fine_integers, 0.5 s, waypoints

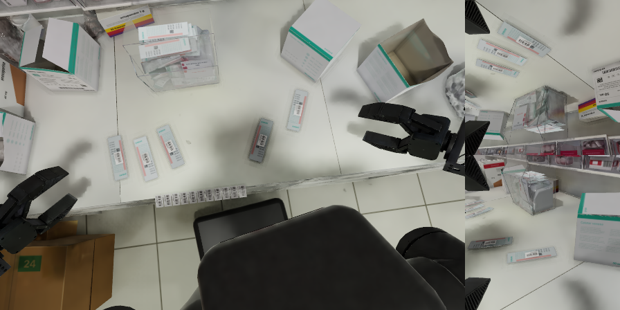R 276 -282 150, 55 63 -55, -36 -41 -84, 103. L 288 346 153, 58 -60 -54, 37 -39 84, 103. Camera 165 28 695, 18 -4 -98, -22 -97 0
27564,-28198,14990,-20412,7684,-4110,10276,28825,34638,15300,20221,8107,4478,10300

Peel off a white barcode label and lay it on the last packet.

done
